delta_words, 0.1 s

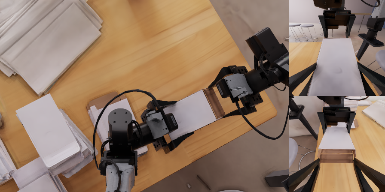R 193 1162 229, -71 62 -33, -42 0 91, 82. L 94 1186 186, 89 23 39, 41 -3 -91, 86. Camera 1264, 0 98 20, 100 0 0

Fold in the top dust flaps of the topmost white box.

R up 1 near 1 tipleft 1 open 17 L right 2 up 1 tipaway 0 close 3
